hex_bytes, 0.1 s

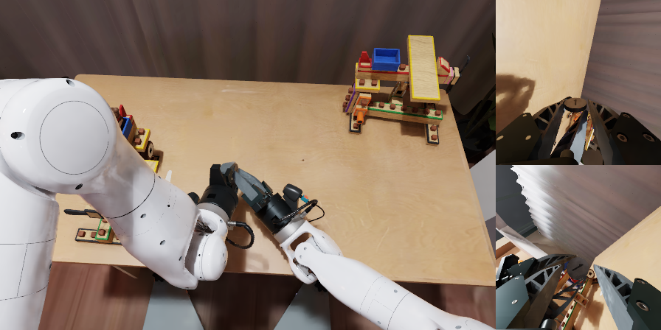R -22 680 340, -67 -19 72, 28 83 48, 48. L -28 675 339, 25 46 85, -13 -85 50, 36. Camera 829, 0 88 47, 100 0 0

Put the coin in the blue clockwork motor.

80480378580080080063F800800800800800800FFF
